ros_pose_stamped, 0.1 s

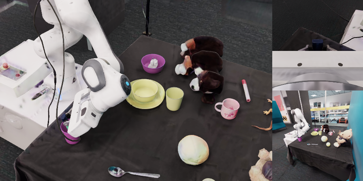R 299 -323 122, -69 -40 -61, -50 87 0, 23. Camera 904 -864 982, -37 64 -68, 87 50 0
pose: {position: {x: 0.2994, y: -0.3228, z: 0.1216}, orientation: {x: 0.232, y: -0.866, z: 0.114, w: 0.428}}
gripper: {position: 0.0233}

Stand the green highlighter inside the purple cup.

pose: {position: {x: 0.3030, y: -0.3234, z: 0.1127}, orientation: {x: 0.237, y: -0.871, z: 0.113, w: 0.415}}
gripper: {position: 0.0000}
